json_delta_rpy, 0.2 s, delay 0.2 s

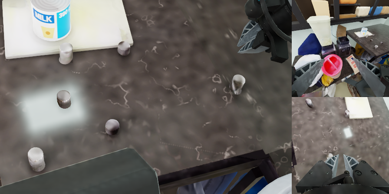R 393 -440 89, 27 25 -93, 92 -35 17, 13. L 255 393 204, 75 -33 -58, -40 -91 0, 83. Camera -3 6 692, 47 -32 -82, -38 -92 13

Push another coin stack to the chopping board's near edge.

{"right": {"position": {"x": -13.0, "y": -8.7, "z": -7.9}, "rotation": {"roll": -0.7, "pitch": 1.1, "yaw": 0.2}, "grip": 0.14}}
